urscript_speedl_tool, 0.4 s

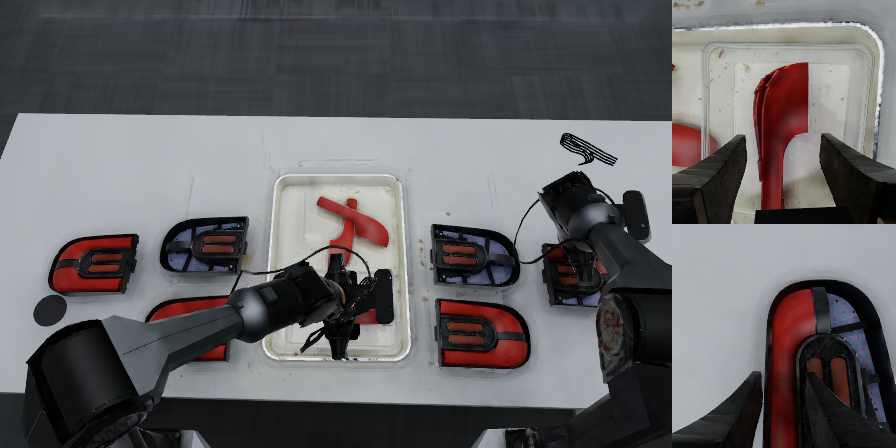R 415 767 320, 49 87 3, -6 6 -100, 31. L 13 782 220, 26 95 19, 1 19 -98, 54. Camera 856, -1 90 43, 100 2 0

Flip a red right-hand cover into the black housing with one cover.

speedl(in_tool([0.000, 0.000, 0.000, 0.00, 0.00, 0.00]), a=5) # right
rq_move(174) # right
speedl(in_tool([-0.001, 0.004, 0.001, 0.00, 0.00, 0.00]), a=5) # left
rq_move(114) # left
